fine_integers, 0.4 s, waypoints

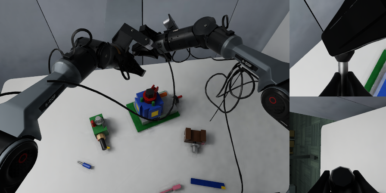R 497 2 250, 36 78 -51, 2 -55 -84, 22. L 468 35 236, 57 -36 -74, -67 -73 -16, 9. Camera 10 48 710, 55 -8 -83, -14 -99 0
49721,190,24975,-21178,1962,-4023,2196,46765,3528,23577,26041,-11034,10723,858

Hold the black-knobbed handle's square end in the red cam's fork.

49740,169,24873,-21167,2033,-4075,0,45788,4018,24489,26058,-11027,10593,2358
